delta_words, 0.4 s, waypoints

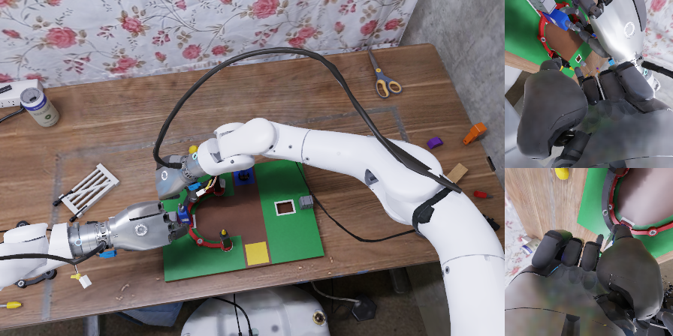R -170 922 388, 14 95 28, 98 -8 -20, 24, tips -67 -147 224, -63 -180 226, -24 -140 128, -9 -151 127, 10 -155 115. L -173 838 273, 16 87 47, 84 -37 40, 31, tips -68 153 208, -66 192 209, -31 151 116, -11 156 108, 6 158 101. Camera 1037, 0 89 45, 100 0 0

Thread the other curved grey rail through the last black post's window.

R right 65 up 49 away 12 tipnear 4 cw 9 tipleft 23 open 3i500500500 L right 0 tipaway 0 open 2t500501500i500500500r500500500l500500500
